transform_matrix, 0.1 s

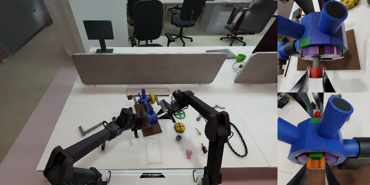R 345 -58 150, -21 83 -51, 97 25 1, 25. L 313 51 161, 54 -58 -61, -82 -20 -54, 19. Camera -120 72 890, 67 0 -74, -1 -100 0
right matrix: -0.140 0.967 -0.213 0.345 0.494 0.254 0.832 -0.058 0.858 0.011 -0.513 0.150; gripper: 0.025
left matrix: -0.187 -0.818 0.544 0.313 -0.791 -0.203 -0.577 0.051 0.582 -0.538 -0.609 0.161; gripper: 0.019

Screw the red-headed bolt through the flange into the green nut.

right matrix: -0.140 0.967 -0.212 0.345 0.493 0.254 0.832 -0.058 0.858 0.012 -0.513 0.150; gripper: 0.000
left matrix: -0.196 -0.817 0.543 0.315 -0.780 -0.206 -0.591 0.041 0.595 -0.539 -0.597 0.165; gripper: 0.000
